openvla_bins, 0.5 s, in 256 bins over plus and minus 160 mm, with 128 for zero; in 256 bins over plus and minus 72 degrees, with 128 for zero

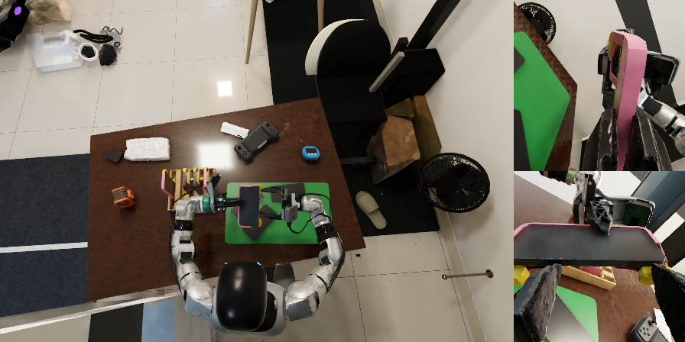R 25 107 961, -100 -5 8, 3 -98 -17, 74. L -50 106 965, 99 -8 -10, -8 19 -98, 10. Camera 1151, -1 -35 -94

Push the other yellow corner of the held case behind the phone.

129 135 126 128 128 128 114 128 128 127 128 129 128 0
